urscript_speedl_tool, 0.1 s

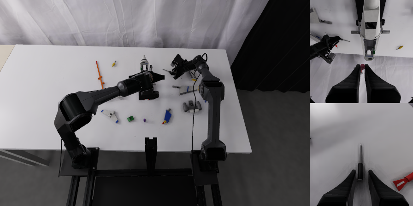R 140 902 750, -57 76 31, 48 0 88, 23. L -18 699 550, 6 72 69, -100 7 2, 8. Camera 918, 2 87 49, 100 -2 0

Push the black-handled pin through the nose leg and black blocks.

speedl(in_tool([0.001, -0.002, 0.005, 0.00, 0.00, 0.00]), a=5) # right
rq_move(193) # right
speedl(in_tool([0.000, 0.000, 0.000, 0.00, 0.00, 0.00]), a=5) # left
rq_move(255) # left
